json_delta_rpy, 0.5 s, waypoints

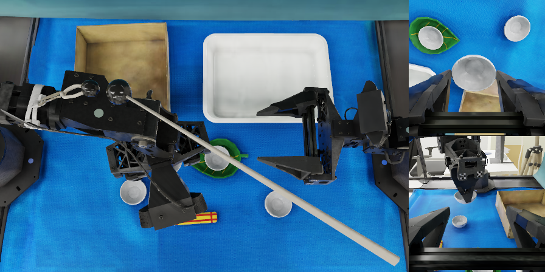R -2 -93 242, 1 100 -3, 100 -1 -1, 70. L -31 73 187, 0 -1 -100, -28 96 -1, 55. Camera -167 5 798, 28 0 -96, 2 -100 0

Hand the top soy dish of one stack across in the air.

{"right": {"position": {"x": 1.3, "y": 24.9, "z": -1.0}, "rotation": {"roll": 1.6, "pitch": -0.1, "yaw": -0.1}}, "left": {"position": {"x": 24.3, "y": -52.5, "z": 22.0}, "rotation": {"roll": 0.7, "pitch": 0.0, "yaw": -10.9}, "grip": 0.21}}
